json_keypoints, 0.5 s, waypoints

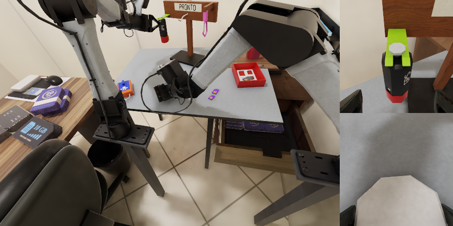R 262 235 9, 59 61 -52, 71 -71 -3, 78. L 512 348 203, 86 -37 -35, -40 -92 -1, 68. Camera -241 4 438, 62 29 -73, 28 -95 -14
{"right": {"points": [191.3, 161.5, 71.9, 227.5, 269.9, 10.6, 297.1, 200.5, 7.8]}, "left": {"points": [408.2, 392.3, 244.5, 494.0, 307.5, 202.3, 529.0, 388.4, 203.0]}}

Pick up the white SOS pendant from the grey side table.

{"right": {"points": [214.0, 135.0, 151.1, 242.0, 249.7, 101.8, 301.7, 189.7, 75.7]}, "left": {"points": [407.7, 391.3, 244.5, 494.3, 307.5, 201.7, 528.7, 388.9, 203.2]}}
